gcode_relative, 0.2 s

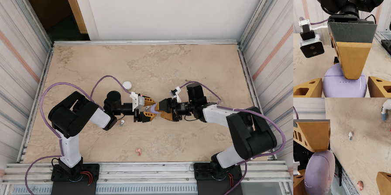R 240 -63 106, 4 93 -38, 2 -38 -93, 71. L 247 -34 126, 3 -100 -7, -100 -3 3, 49. Camera -167 -7 962, 49 0 -87, -1 -100 -1

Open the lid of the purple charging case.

T1 G91 G1 X0.1 Y-3.7 Z2.2 A0.4 B-0.1 C0.5 S71.6
T2 G91 G1 X0.0 Y0.0 Z0.0 A-0.1 B0.2 C-0.2 S5.4
